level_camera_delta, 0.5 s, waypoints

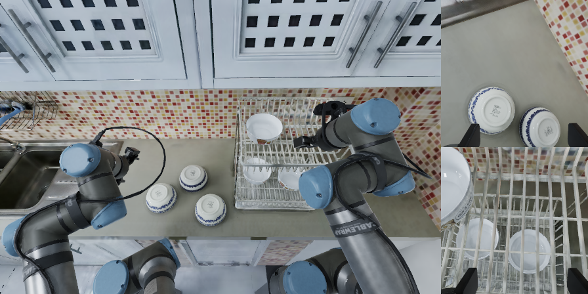R 298 556 452, -2 87 49, 100 1 3, 88. L -347 630 414, -10 86 50, 50 -39 77, 88. Camera 983, -2 78 63, 100 2 0

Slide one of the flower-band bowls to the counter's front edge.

L520594562480450467500
